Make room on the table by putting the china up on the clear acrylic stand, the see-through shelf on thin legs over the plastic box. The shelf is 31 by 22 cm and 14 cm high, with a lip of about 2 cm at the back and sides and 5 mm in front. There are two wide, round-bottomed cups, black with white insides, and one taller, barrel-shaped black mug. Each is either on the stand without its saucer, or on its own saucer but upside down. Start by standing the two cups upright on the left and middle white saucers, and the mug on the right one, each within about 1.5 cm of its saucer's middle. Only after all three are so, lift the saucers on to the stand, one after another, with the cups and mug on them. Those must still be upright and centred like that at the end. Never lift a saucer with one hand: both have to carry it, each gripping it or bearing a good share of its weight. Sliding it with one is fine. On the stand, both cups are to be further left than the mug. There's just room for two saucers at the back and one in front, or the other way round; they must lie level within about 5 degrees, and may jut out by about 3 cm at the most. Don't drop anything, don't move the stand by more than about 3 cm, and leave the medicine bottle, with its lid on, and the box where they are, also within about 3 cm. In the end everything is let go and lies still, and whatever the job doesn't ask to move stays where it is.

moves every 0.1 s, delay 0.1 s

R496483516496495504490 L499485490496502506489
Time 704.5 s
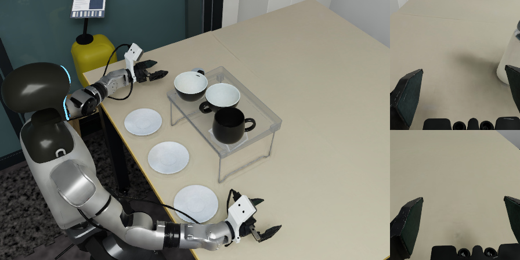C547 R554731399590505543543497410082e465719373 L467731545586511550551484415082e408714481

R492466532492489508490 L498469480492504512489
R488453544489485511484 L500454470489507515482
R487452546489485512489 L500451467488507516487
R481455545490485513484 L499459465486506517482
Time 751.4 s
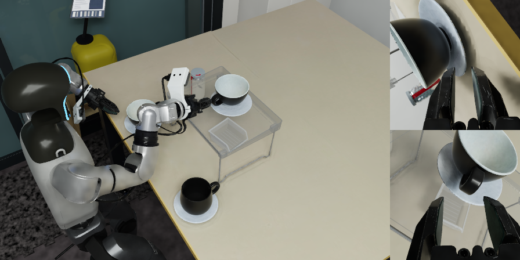C547 R507704476561537570578458454040e461707414 L434742501578560479447579530016e372704481

R505497500511514511500
R504497500511513511500
R503497501511513511500
R502496502511513510500e479490518
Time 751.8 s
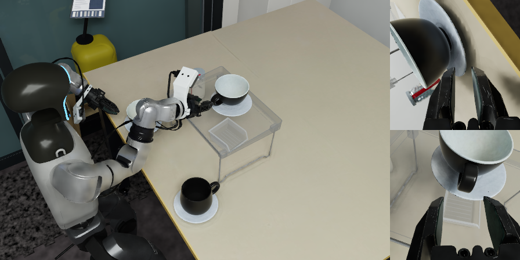C547 R510703476566538565574480436040e455706420 L434742501578560479447579530016e372704481

R502496502511513510500e479489517
R503495502511513509500
R504493501507508504500
R500493504503502500500
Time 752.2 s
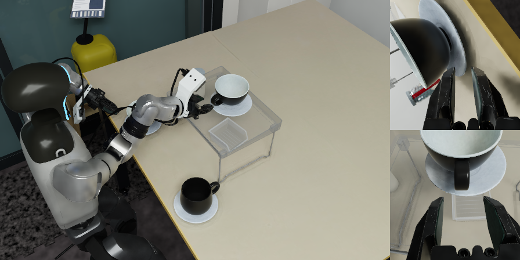C547 R512705475570541558563501423040e449703425 L434742501578560479447579530016e372704481

R498490505501498496500
R496487507500497495500
R496486508500497494500
R496487508500497495500
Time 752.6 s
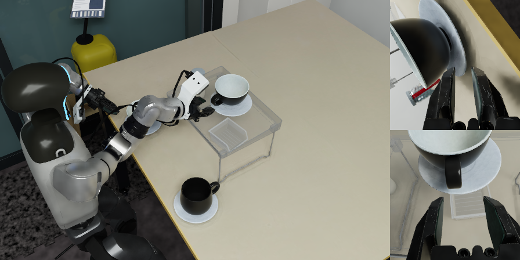C547 R512705474571542557562501422040e449703425 L434742501578560479447579530016e372704481

R496490507500497495500
R497493505500498497500
R499496502
hold
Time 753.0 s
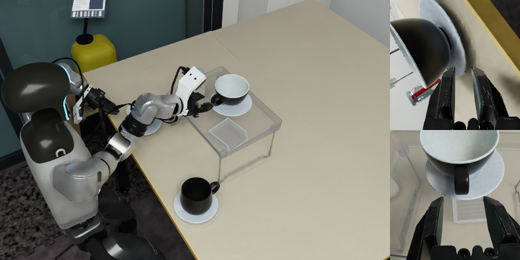C547 R511702476571539559564499423040e449702425 L434742501578560479447579530016e372704481

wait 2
R506506506500499500500
R512512511500498501500
R516514514
R516513512
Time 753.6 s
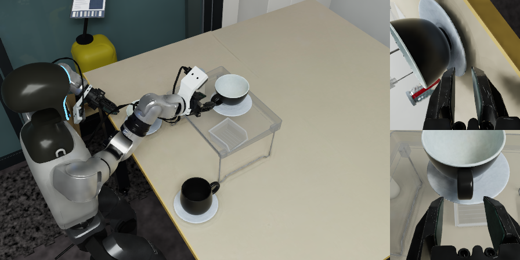C547 R514705479570539560566498425040e450701425 L434742501578560479447579530016e372704481

R514511512
R512509510
R508506507
R504503503
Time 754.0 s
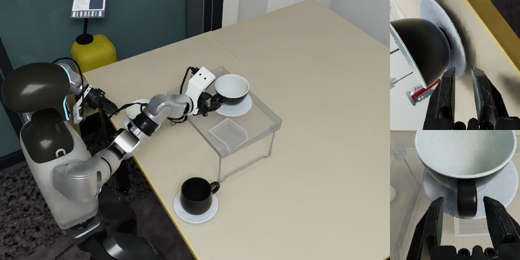C547 R518708483569540560566499425040e453700425 L434742501578560479447579530016e372704481

R502500501
R502499500501500500460
R502499499501500500460
R502498499501500500474
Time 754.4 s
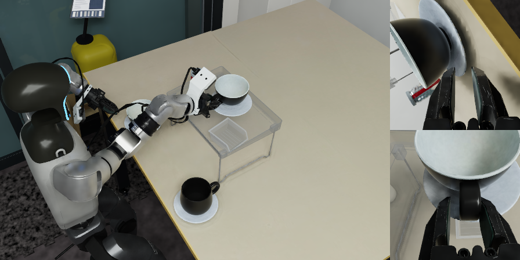C547 R518709483569540560566499425017e453699425 L434742501578560479447579530016e372704481

R501498500501500500484
R501499500500500500484
R501499500500500500484
R500496500
